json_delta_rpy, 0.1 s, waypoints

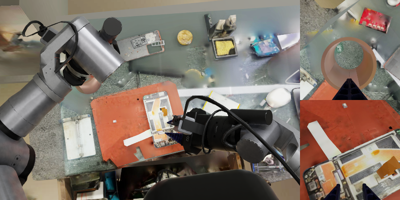R 299 -41 21, 27 74 -62, 94 -34 1, 28. L 467 166 143, 23 23 -94, 74 -67 2, 0. Camera 144 34 1090, 22 -3 -97, -14 -99 0

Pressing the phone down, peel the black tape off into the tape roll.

{"right": {"position": {"x": -2.6, "y": -2.7, "z": -4.1}, "rotation": {"roll": -0.6, "pitch": 0.6, "yaw": 0.1}}, "left": {"position": {"x": 3.0, "y": 2.1, "z": -0.9}, "rotation": {"roll": 1.2, "pitch": -0.2, "yaw": 1.8}}}
